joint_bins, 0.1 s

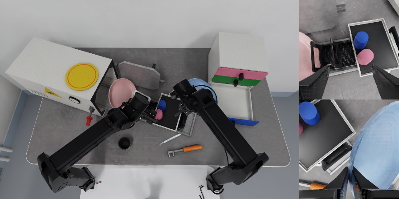R joints 32 92 97 -79 16 -7, 316 -172 226, 33 -12 -94, 54 -79 29, 4. L joints -45 88 81 -45 -10 -13, 307 23 216, 52 -33 -79, -51 -86 3, 65. Camera -3 3 982, 42 0 -91, 0 -100 0

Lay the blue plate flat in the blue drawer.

121 127 123 128 128 120 0 126 142 144 120 126 123 180
